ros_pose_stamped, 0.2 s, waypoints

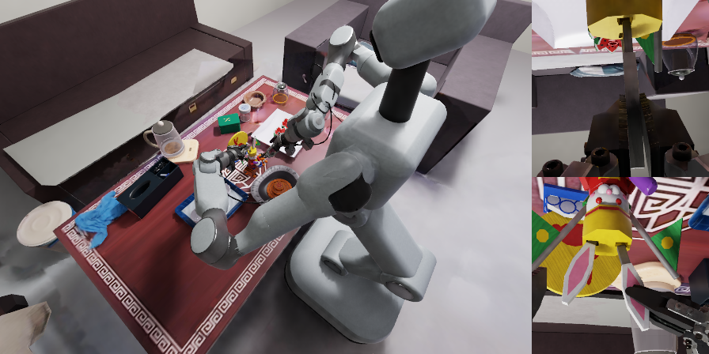R 405 5 230, 62 17 -76, -26 97 0, 99. L 491 27 210, 13 -90 -41, 99 14 1, 7. Camera -49 535 1035, 36 -43 -83, -76 -65 0
right_pose: {position: {x: 0.4046, y: 0.0046, z: 0.2300}, orientation: {x: -0.123, y: 0.931, z: 0.046, w: 0.340}}
right_gripper: {position: 0.0994}
left_pose: {position: {x: 0.4910, y: 0.0272, z: 0.2096}, orientation: {x: 0.552, y: 0.633, z: -0.354, w: 0.411}}
left_gripper: {position: 0.0068}

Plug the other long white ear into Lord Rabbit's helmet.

right_pose: {position: {x: 0.4047, y: 0.0045, z: 0.2301}, orientation: {x: -0.123, y: 0.931, z: 0.046, w: 0.340}}
right_gripper: {position: 0.1004}
left_pose: {position: {x: 0.4905, y: 0.0263, z: 0.2056}, orientation: {x: 0.552, y: 0.633, z: -0.354, w: 0.411}}
left_gripper: {position: 0.0000}
